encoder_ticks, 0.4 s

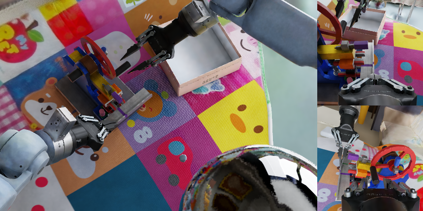R joints -6 46 -29 76 29 8 -64, 529 -40 163, 2 87 -50, 94 15 30, 35. L joints -10 -28 66 -112 -58 25 17, 419 42 101, 22 -67 -70, -95 -32 1, 3. Camera 33 93 1113, 35 -15 -92, -40 -92 0
1981,2577,1716,2910,2376,2144,1323,35,1932,1724,2796,774,1391,2327,2246,3

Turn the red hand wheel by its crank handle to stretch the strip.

1978,2576,1716,2915,2376,2138,1331,0,1932,1724,2796,774,1391,2327,2246,0
